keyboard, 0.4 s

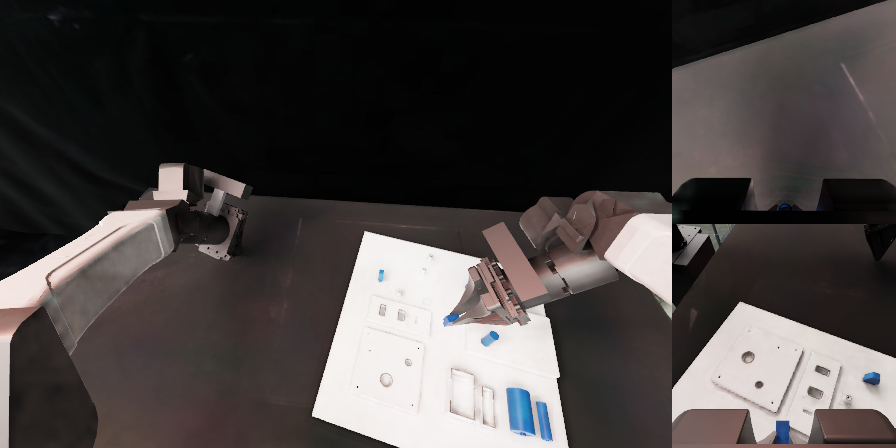R 205 441 169, -76 64 -10, -13 -1 99, 9. L -205 525 344, 25 80 54, 91 0 -42, 11. Camera 550, 2 78 63, 100 -2 0

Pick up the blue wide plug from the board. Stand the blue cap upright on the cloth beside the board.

R> a1 x9 L> f1 x11
